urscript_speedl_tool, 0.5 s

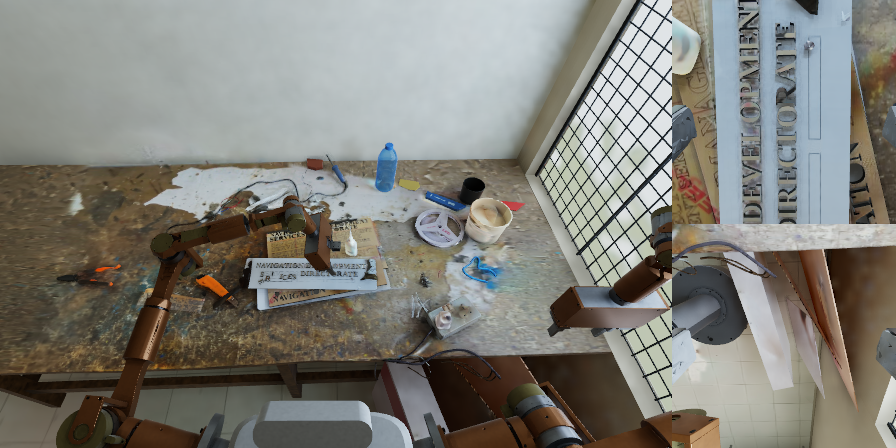R 492 720 281, -2 100 -1, 100 2 -1, 84. L -27 945 609, 37 93 -4, -4 -3 -100, 84. Camera 1053, -1 78 63, 100 2 0

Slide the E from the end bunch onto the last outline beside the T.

speedl(in_tool([0.000, 0.000, 0.000, 0.00, 0.00, 0.00]), a=5) # right
rq_move(1) # right
speedl(in_tool([-0.009, -0.001, -0.006, -0.02, -0.01, 0.00]), a=5) # left
rq_move(0) # left
